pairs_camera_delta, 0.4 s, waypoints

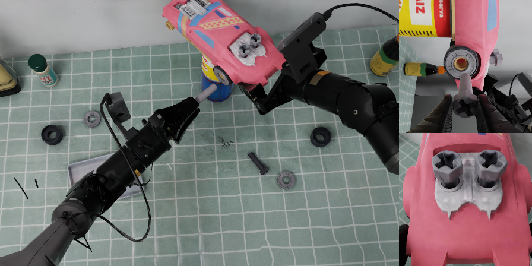R 116 -111 779, -52 -32 79, 73 -65 22, 92. L -16 -44 774, 73 -65 21, -1 -32 -95, 18. Camera 953, 0 -32 -95

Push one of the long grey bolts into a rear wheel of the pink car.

R: grip=-11 | L: position x=+1 y=-4 z=+3 rotation rx=-0.3 ry=-0.4 rz=-0.2 grip=-13
